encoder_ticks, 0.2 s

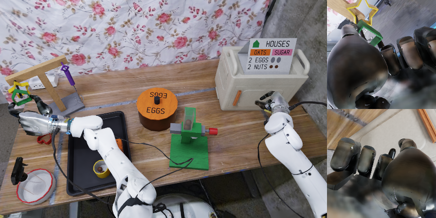R joints -61 -35 -2 -127 -13 -73 -7, 573 -426 159, 70 23 -67, -32 95 -1, 15, tips 3 -159 236, 4 -183 237, 9 -149 145, 31 -153 139, 49 -153 126. L joints 23 -25 -44 -73 61 4 55, 633 540 272, 89 46 0, -46 89 -3, 50, tips -37 143 228, -38 207 227, -17 158 128, 3 162 122, 21 171 111. Camera 48 100 885, 60 -10 -80, -16 -99 0
1350,1646,2029,608,1896,1218,1969,15,3,-159,236,4,-183,237,9,-149,145,31,-153,139,49,-153,126,2310,1767,1550,1218,2737,2088,2679,50,-37,143,228,-38,207,227,-17,158,128,3,162,122,21,171,111

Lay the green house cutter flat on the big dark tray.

1350,1646,2029,608,1896,1218,1969,15,3,-159,236,4,-183,238,9,-149,145,31,-153,139,49,-153,126,2447,1761,1671,1063,2692,2159,2642,4,-37,143,228,-38,207,227,-17,158,128,3,162,122,21,171,111
